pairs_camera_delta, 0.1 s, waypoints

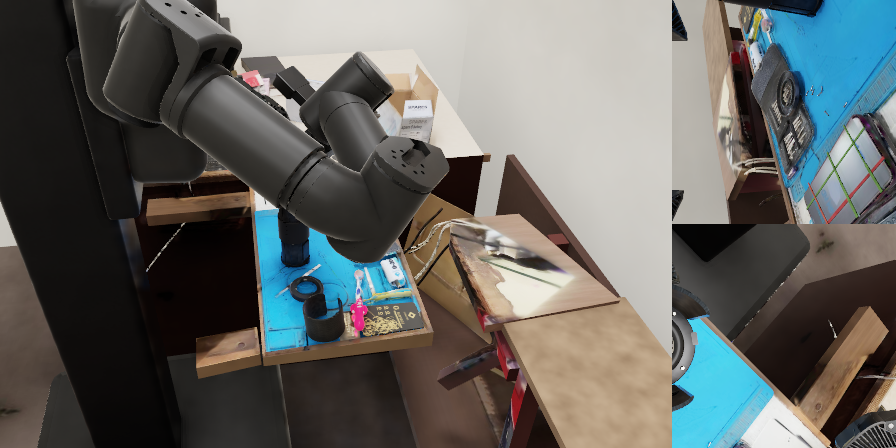R -86 -82 1190, -46 45 77, 60 -47 64, 66. L -124 -189 1362, 76 65 -3, 48 -52 71, 90. Camera 836, 0 -80 -60

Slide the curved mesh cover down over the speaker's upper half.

R: position x=+0 y=+12 z=+9 rotation rx=+0.1 ry=+0.0 rz=+0.1 grip=-6 | L: position x=+0 y=+0 z=+0 rotation rx=+0.0 ry=-0.4 rz=+0.0 grip=+1
